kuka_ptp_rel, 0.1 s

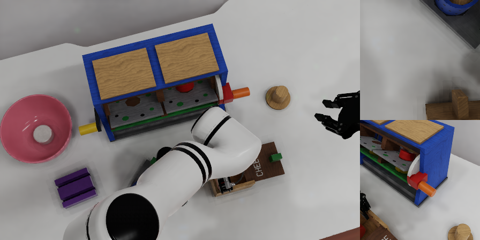R joints 78 63 -69 103 -77 -65 6, 341 -270 173, 51 43 -74, 65 -76 0, 27. L joints -96 -121 -11 -35 -109 54 32, 306 -61 51, 0 -8 -100, 100 -3 0, 48. Camera 179 64 947, 28 -9 -96, -30 -95 0

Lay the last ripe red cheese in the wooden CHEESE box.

R: GRIP(30.1)
L: PTP_REL {A1 -0.01, A2 0.07, A3 0.09, A4 -0.21, A5 0.09, A6 -0.11, A7 -0.21}
L: GRIP(47.4)
